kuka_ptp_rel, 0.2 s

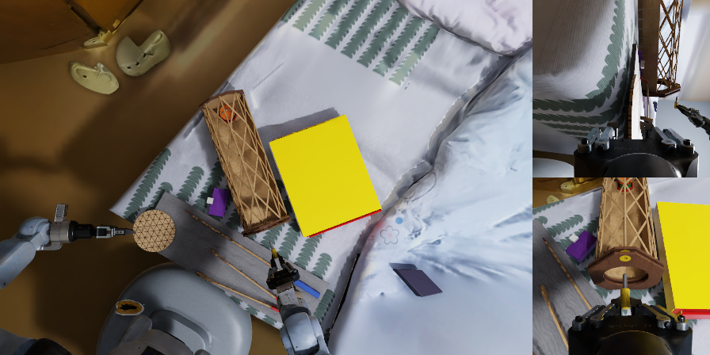R joints 72 33 -124 121 96 -22 2, 439 -146 181, 36 42 -83, 76 -65 0, 13. L joints -85 27 161 -79 -95 36 63, 260 297 35, 46 -87 -19, 10 -16 98, 33. Camera 570 -40 1460, 5 3 -100, 49 -87 0

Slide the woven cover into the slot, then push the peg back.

R: GRIP(0.0)
L: PTP_REL {A1 -0.45, A2 0.65, A3 -0.42, A4 -0.34, A5 0.50, A6 0.58, A7 -1.03}
L: GRIP(0.0)
